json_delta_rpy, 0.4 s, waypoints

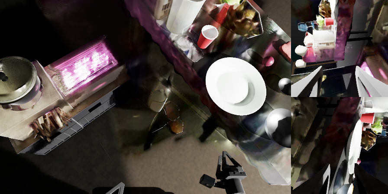R 528 -157 498, 92 1 -39, 39 0 92, 35. L 429 225 554, 82 -52 -24, -20 13 -97, 47. Base. Camera 506 201 1212, 33 -8 -94, 1 -100 9

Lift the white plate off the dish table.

{"right": {"position": {"x": 0.0, "y": 0.1, "z": 0.1}}, "left": {"rotation": {"roll": 0.0, "pitch": 0.1, "yaw": 0.0}}, "base": {"forward": 17.3, "left": 9.4, "turn_left": -1.2}}
